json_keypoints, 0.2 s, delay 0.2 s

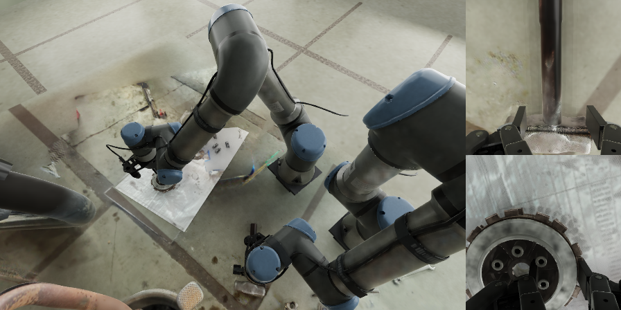R 456 -528 42, -1 1 -100, 14 -99 -1, 39. L 384 24 62, 0 0 -100, -73 68 0, 60. Camera 472 21 941, -32 -41 -86, -79 61 0
{"right": {"points": [457.1, -528.9, 161.9, 451.8, -498.9, 42.1, 460.3, -557.5, 41.7]}, "left": {"points": [384.5, 23.8, 181.7, 355.0, 51.6, 61.9, 413.5, -3.0, 61.5]}}

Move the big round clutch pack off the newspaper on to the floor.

{"right": {"points": [470.0, -609.2, 202.2, 466.3, -598.7, 82.2, 471.7, -618.3, 82.1]}, "left": {"points": [384.6, 23.7, 181.6, 354.8, 51.6, 61.8, 413.6, -3.2, 61.4]}}
